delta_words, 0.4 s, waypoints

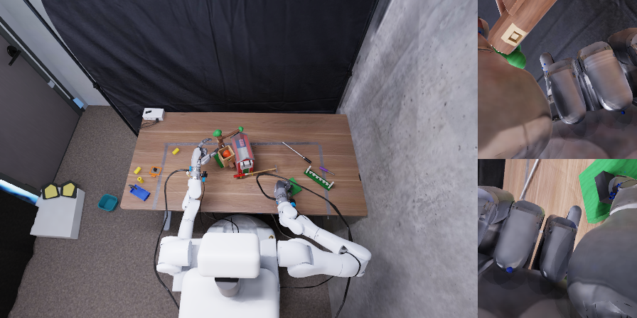R 267 1389 520, 73 50 47, 51 7 -86, 38, tips -59 -138 235, -56 -186 235, -28 -145 135, -6 -146 132, 13 -153 122. L -161 1211 704, 83 13 54, -55 5 83, 62, tips -77 132 219, -78 206 220, -37 152 123, -16 154 122, 3 162 113. Camera 1455, -2 89 46, 100 2 0

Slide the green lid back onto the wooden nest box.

R right 0 tipaway 0 open 2t500500500i500501500 L right 31 up 11 away 33 tipaway 0 close 6t501503500i500499500r500500500
